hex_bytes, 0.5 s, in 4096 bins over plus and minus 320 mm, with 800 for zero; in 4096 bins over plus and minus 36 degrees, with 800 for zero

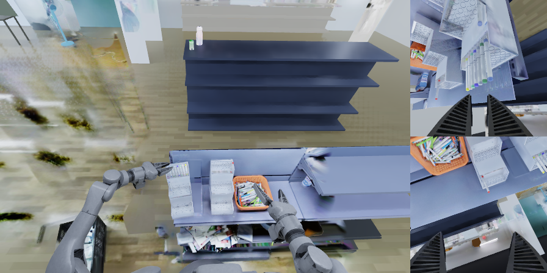R 297 763 421, -7 36 93, -95 -32 5, 119. L -195 905 638, 64 49 60, -67 -3 74, 27. Camera 1309, 1 71 70, 100 -2 0

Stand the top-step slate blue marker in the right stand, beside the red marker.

80080080080080080002E84786379780A7F87E8C2C
